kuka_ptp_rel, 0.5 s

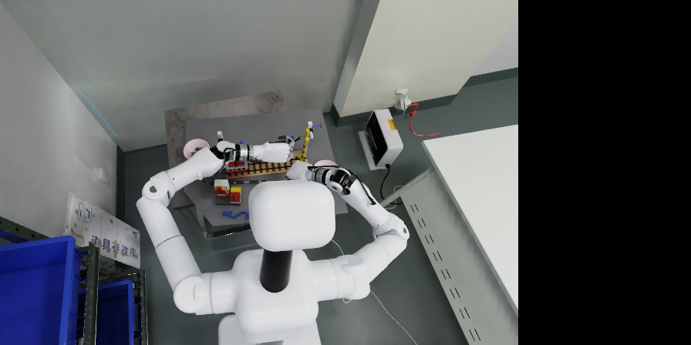R joints -42 -45 26 -119 30 -8 63, 405 -141 65, -20 28 -94, 74 68 5, 14, tips -38 131 187, -45 165 207, -50 121 152, -70 125 143, -91 131 136. L joints -103 25 -96 -82 -80 -7 33, 502 -110 213, 63 -52 -58, -61 -79 6, 21, tips 22 100 201, 22 157 213, 33 118 159, 55 122 155, 77 127 151. Camera -101 28 1124, 48 -3 -88, -11 -99 -2

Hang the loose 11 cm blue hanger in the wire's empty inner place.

R: PTP_REL {A1 -0.42, A2 -2.29, A3 -1.20, A4 4.44, A5 -2.24, A6 -4.86, A7 -1.95}
R: GRIP(20.0)
L: PTP_REL {A1 2.87, A2 14.98, A3 0.26, A4 -32.57, A5 21.81, A6 1.35, A7 -36.86}
L: GRIP(20.6)
